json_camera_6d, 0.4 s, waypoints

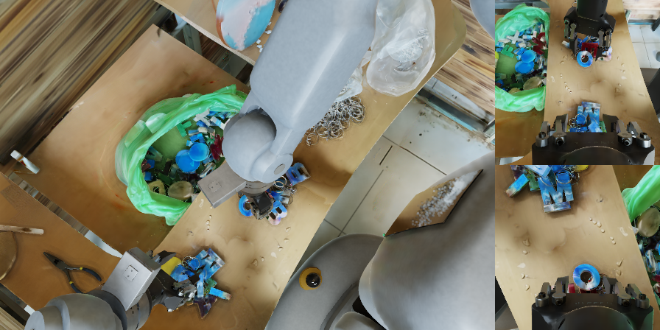R 3 75 948, -3 34 94, -57 -78 26, 51. L -106 170 825, 30 -7 95, 80 57 -20, 53. Camera 949, 0 -33 -94
{"right": {"position": [0.003, 0.075, 0.948], "rotation": [-0.818, 0.530, -0.223, -0.574, -0.775, 0.265], "gripper": 0.051}, "left": {"position": [-0.106, 0.170, 0.825], "rotation": [0.527, -0.818, -0.228, 0.796, 0.570, -0.204], "gripper": 0.053}}

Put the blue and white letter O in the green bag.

{"right": {"position": [0.003, 0.078, 0.955], "rotation": [-0.818, 0.530, -0.222, -0.574, -0.775, 0.266], "gripper": 0.052}, "left": {"position": [-0.106, 0.170, 0.825], "rotation": [0.528, -0.818, -0.229, 0.795, 0.571, -0.204], "gripper": 0.052}}
